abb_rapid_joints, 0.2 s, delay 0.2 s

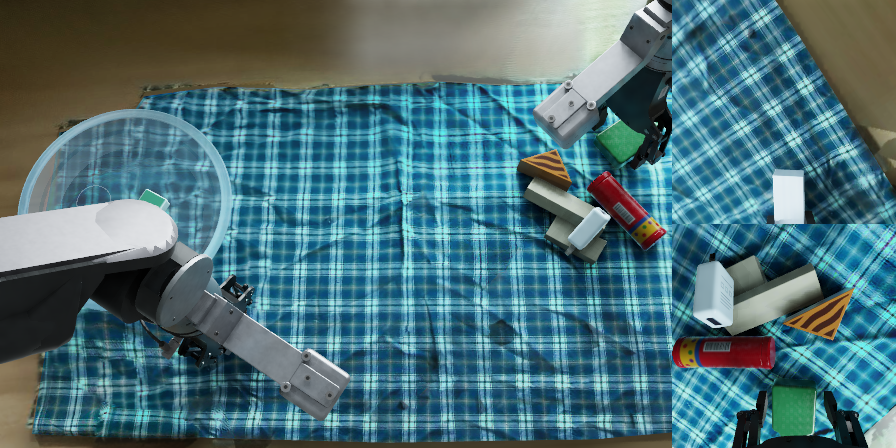R joints 74 14 -121 -11 25 -35 76, 527 -293 22, -15 2 -99, 85 51 -12, 54. L joints -88 41 123 -107 -8 26 -48, 344 129 32, 6 -7 -100, -80 60 -9, 28. Camera 146 -8 865, 34 3 -94, -6 -100 -5
T_ROB_R: MoveAbsJ [73.8,14.3,-121.4,-11.2,25.3,-35.3,75.5], vmax, fine, tool0;
T_ROB_R: g_MoveTo 54.3;
T_ROB_L: MoveAbsJ [-88.4,41.2,123.1,-107.3,-7.9,26.4,-48.0], vmax, fine, tool0;
T_ROB_L: g_MoveTo 28.2;

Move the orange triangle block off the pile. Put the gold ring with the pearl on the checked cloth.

T_ROB_R: MoveAbsJ [84.1,23.3,-122.0,-33.4,23.7,-30.3,75.1], vmax, fine, tool0;
T_ROB_R: g_MoveTo 55.5;
T_ROB_L: MoveAbsJ [-86.4,40.3,123.0,-105.9,-7.7,26.6,-46.8], vmax, fine, tool0;
T_ROB_L: g_MoveTo 40.9;
